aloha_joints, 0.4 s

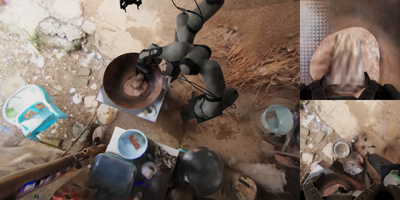R joints -15 -29 -22 -132 -11 104 63, 306 -561 501, 0 0 -100, -99 11 0, 89. L joints -75 51 14 -99 44 131 -135, 410 -189 99, 58 39 -72, 56 -83 0, 77. Camera 493 289 1413, -7 -19 -98, -93 36 0
[-1.308, 0.883, 0.247, -1.721, 0.776, 2.280, -2.353, 0.87, -0.266, -0.509, -0.385, -2.301, -0.188, 1.816, 1.108, 1.00]

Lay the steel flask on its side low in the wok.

[-1.308, 0.897, 0.244, -1.711, 0.780, 2.278, -2.357, 0.42, -0.266, -0.509, -0.385, -2.301, -0.188, 1.816, 1.108, 1.00]
